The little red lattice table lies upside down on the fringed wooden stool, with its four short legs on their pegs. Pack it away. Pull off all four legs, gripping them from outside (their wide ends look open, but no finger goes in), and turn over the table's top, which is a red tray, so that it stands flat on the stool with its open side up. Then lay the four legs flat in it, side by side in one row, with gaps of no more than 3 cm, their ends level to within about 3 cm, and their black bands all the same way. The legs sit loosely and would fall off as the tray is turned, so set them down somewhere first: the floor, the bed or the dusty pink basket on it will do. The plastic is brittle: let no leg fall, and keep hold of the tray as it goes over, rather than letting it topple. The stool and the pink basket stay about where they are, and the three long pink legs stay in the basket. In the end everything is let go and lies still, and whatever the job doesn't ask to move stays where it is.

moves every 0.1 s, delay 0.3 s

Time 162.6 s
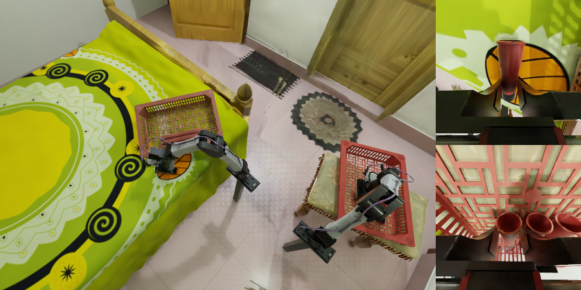C561 R699799328500600502596500471048 L425803371465594499498501600035

hold
R500492501 L501486501
R500485501 L501472501
R500471501 L508452501502502501490
R498459499 L519438501504505500490
R490441492506502499500 L536431517508512502490
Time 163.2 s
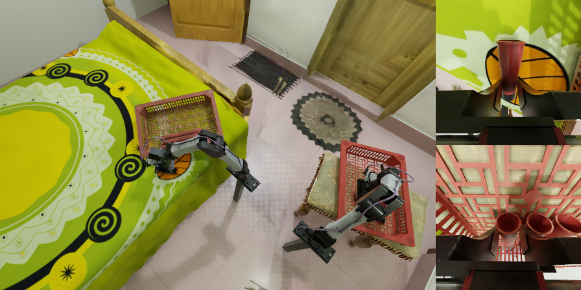C561 R699798329500600502596500471045 L425802371464593499498501600035

R482428486512504498500 L546427532512519504490
R473412483523505497500 L556439550515525505490
R468406484531506496500 L567458562517530502490
R462423507535500500517 L574472568518533500490
R459442533537493503517 L576475566518533501490
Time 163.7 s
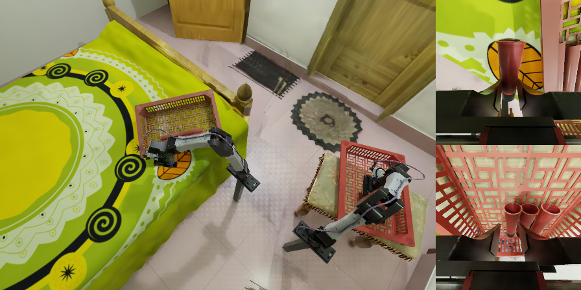C561 R701786330504600508595499470045 L428784373460591507504494600035

R457467557537487507511 L577471559519533503490
R457480571538484508500 L578468556520533504490
R457479577540482507500 L580468554521534504490
R459470578543482506500 L582471552521535503490
R458463575544482506500 L586475550521536503490
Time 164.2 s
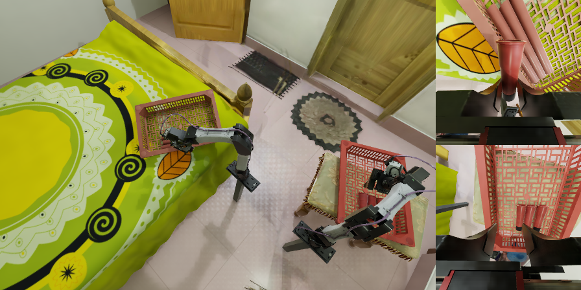C561 R689757336508585552596508473061 L454769398465583543542473587035

R456460571544481506500 L587476548521536502490
R455460563541481507500 L589478545522537502490
R455459556538481507500 L589478543523537502490
R457459548535482506500 L589480539523537502490
R458461542533482506500 L588479537525537503490
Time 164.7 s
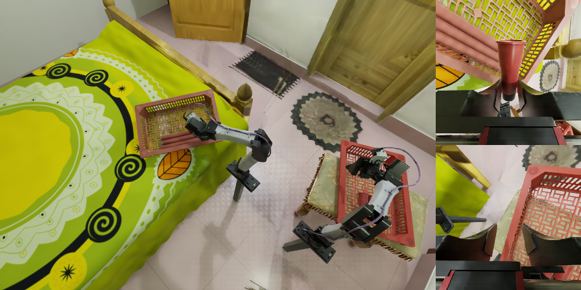C561 R676756361487558580597523499061 L480760416482569570571460558035

R460466536529482506500 L587479531526536503490
R462471532526483506500 L588480527526535501490
R462476528523483506500 L588481521526535500490
R462477523522483506500 L588480517526534499490
R462476520521484505500 L587481510527533499490
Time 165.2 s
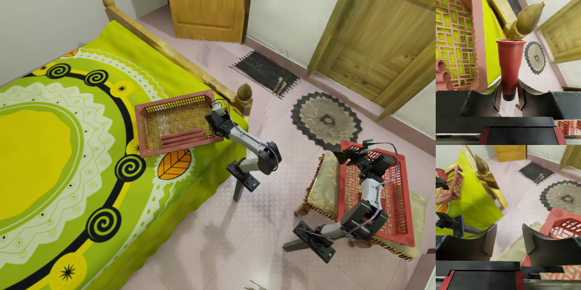C561 R659748381462521590591527532061 L518754431523547585588453502035

R461477517521484505500 L587481506527533499490
R461478514519485505500 L586481499528532498490
R462480512518485504500 L584480496528531497490
R466480509514488503500 L582482490528530496490
R469478508512491502500 L580483488528529496490
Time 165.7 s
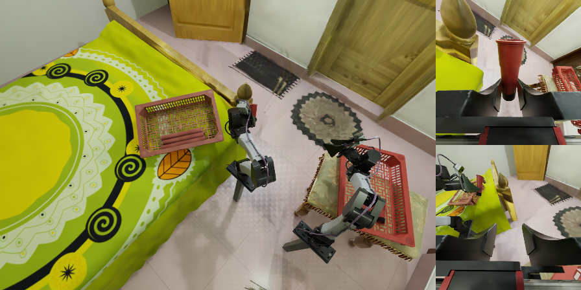C561 R645744392444498583580525555061 L555753436563525573575456451035

R480475505510495500500 L577485483528527495490
R489478502509498499500 L576485478528525494490
R497484501506500500500 L572484471528524493490
R499488501504500500500 L569484465528524491490
R499489501504501500500 L558484464526520491490
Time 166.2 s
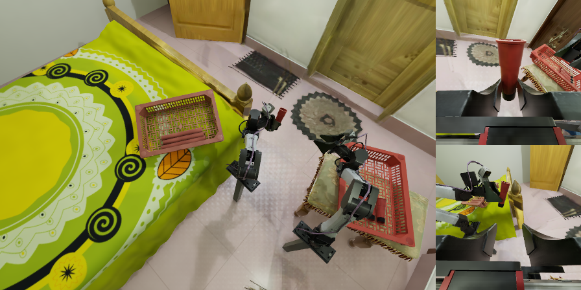C561 R634743396433488573570522568061 L588753429590509542543467416035

R499489501504501500500 L550485464525517491490
R499490501503501500500 L535483472521510491490
R499492501 L526483480517505492490
R500494501 L513482493512500493490
R500495501 L505484501510497494490
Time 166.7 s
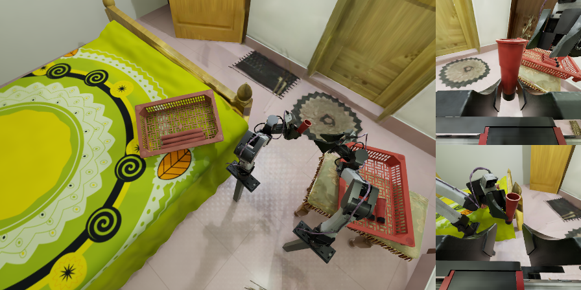C561 R633740396432486572570519569061 L618754410600496502501486401035

R501496501 L501485505508496495490
R501496501 L500487505507496496490
R501497501 L500488504507496496490
R501497501 L500488504506496496490
R500497500 L500489502506497497490
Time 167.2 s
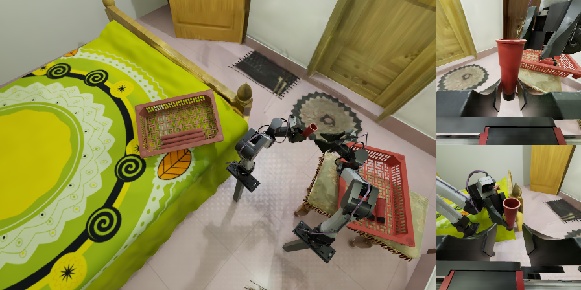C561 R633740396432485572570519569061 L623753406600493497496493400035

R500498500 L500491501504499498490
L499492500503499498490
L500494499
L500496499
L500498499
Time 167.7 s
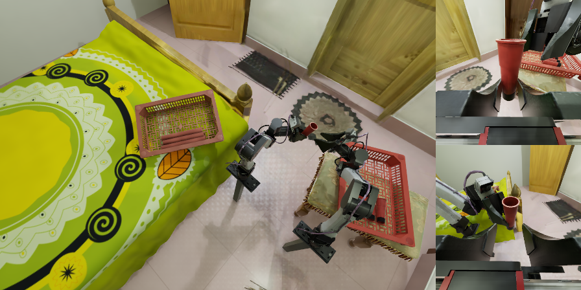C561 R633739396433485573571518568061 L623751407600491499499497400035

hold
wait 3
R491497509
R483495518
R476494526
R476500530499501500500
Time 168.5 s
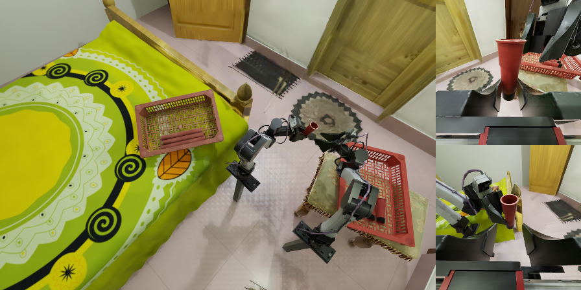C561 R633739397433485573570518569061 L623750407599490500499499400035

R482508530497502501500
R487516530496503501500
R490521523495502501500 L500503498
R496525516494501501500 L500504498
R501525510493501501500 L500504498
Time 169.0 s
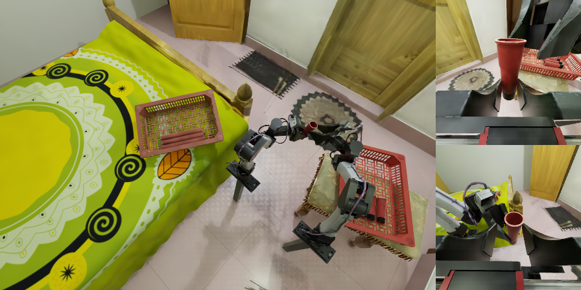C561 R623730404432481571570513570061 L623749408599489501501500400035

R503525509494501501500 L500503498
R503524509494501501500 L500503499
R503523509495500501500 L500503499
R502521507495500500500 L500503500
R501513504497500500500 L501503500
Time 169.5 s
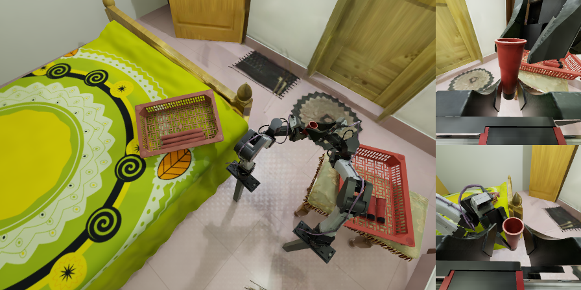C561 R621730407433482572570514570061 L623749407599489500500500400035

R500504501 L501503500
L501503500
L500502501
L500502501
hold
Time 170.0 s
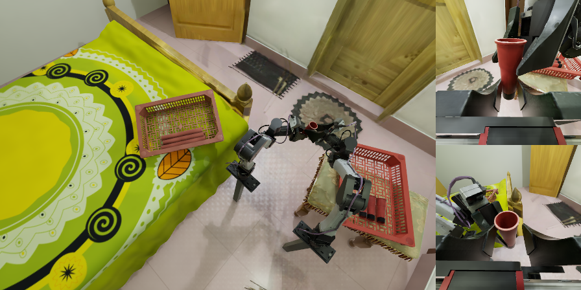C561 R622736409433485573571518569061 L623749407599489500500499400035

hold
R500499500501500500460
R500499500501500500460
R500499500500500500460
R501499500500500500462
R501499500500500500462
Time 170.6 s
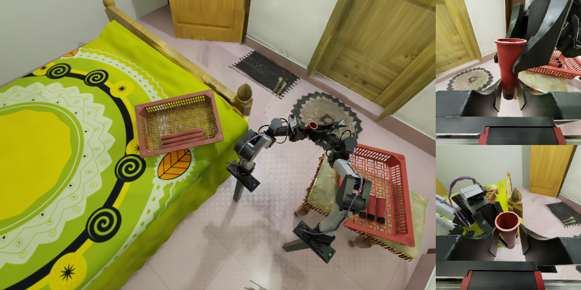C561 R622736409433485573570518569043 L623750407599490500500499400035

R500499500500500500462
L500500500500501500523
L500500499500501500523
L500499499500501500521
hold
hold
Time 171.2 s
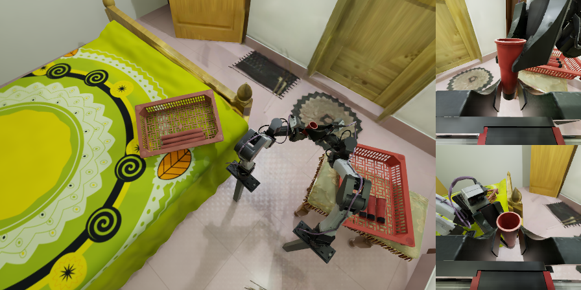C561 R621736409433485573570518569039 L623750407599490500500499400045

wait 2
R512502489500502500490 L487500501
R525505478500504500490 L474502501
R535509468495508498490 L461504499
R544505460491512495490 L454506494
R541495459489513493490 L461506489
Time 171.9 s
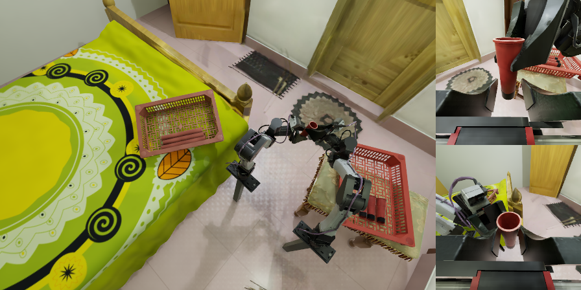C561 R622737409433485573571518568039 L622750408600490499499499400057

R536496461487513491490 L470505488501503499500
R534509464483513492490 L483504487501504500500
R535524465478514494490 L490503489
R537530463475515495490 L495502491
R537527460474516494490 L495503494
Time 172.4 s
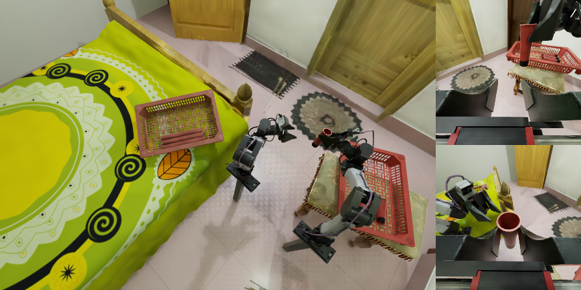C561 R639736397447496584583519553039 L608751409599490501501498400057

R536520456474516493490 L496504496
R536512453475515491490 L496503497
R536512446473515491490 L497503497
R536515439471515491490 L498501499
R535520430466516492490
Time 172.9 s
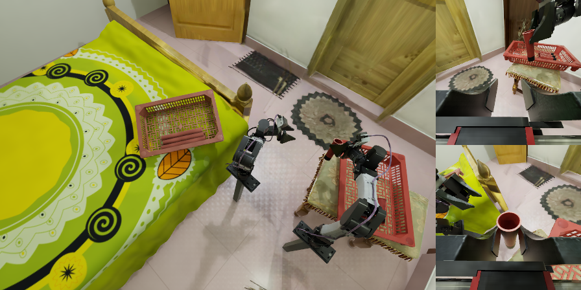C561 R655744386467526591593525527039 L607751407599490497497499400057

R533522423463516492490
R528521416461516493490
R524522412459515495490
R519528409457514498490
R515532408456513500490
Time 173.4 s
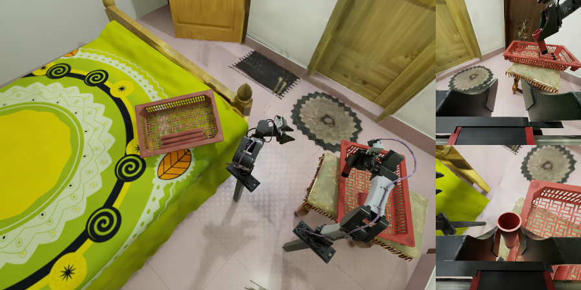C561 R672749366493560579598518495039 L606751407599490498498499400057

R513554422455510503490
R512570437454507506490
R511575462458502507490
R509573477462499507490
R505555487473498505490
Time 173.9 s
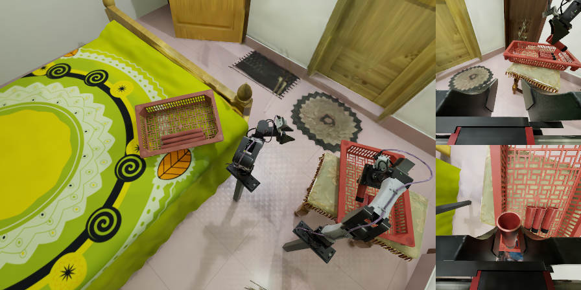C561 R682757340508588546596505472039 L606751407599490498498499400057

R502536493484498503490
R501513495493499501490
R500503496
R499501497
R497502497
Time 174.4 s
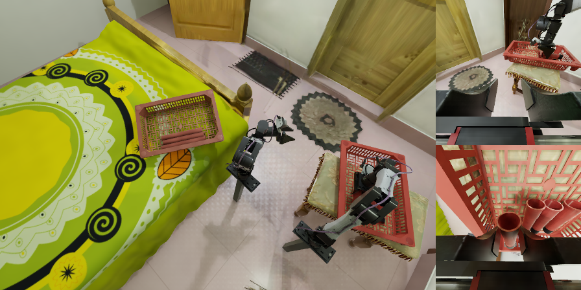C561 R687784333501600505595501470039 L606751407599490498498499400057

R497502497
R496502497
R496502497
R497502497
R497502497
R497502497
R497501497
R497501497
R497500497
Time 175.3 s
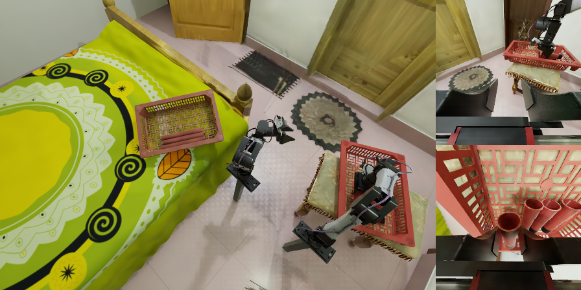C561 R688784333502600504596499470039 L606751407599490498498499400057

R497500498
R496501498
R497501498
R498500498
R498500498
R498501499
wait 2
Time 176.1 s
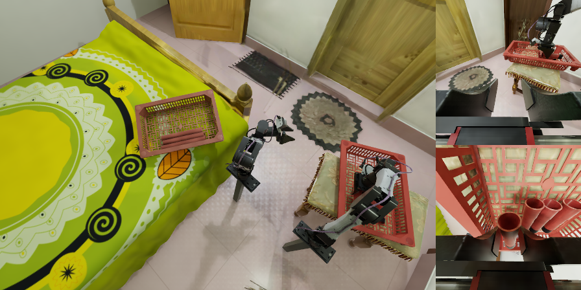C561 R687784333501600503596500471039 L606751407599490498498499400057

R501511499
R503521498
R505531499
R509535503
R513531506503500497490
R514526507504500496490
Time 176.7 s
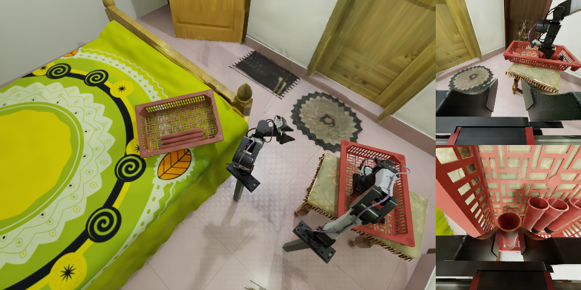C561 R686787331499600500596501471039 L606751407599490498498499400057

R513516508505500495490
R511510507504500495490
R510505507504500496490
R509505506504500496490
R509505506504500496490
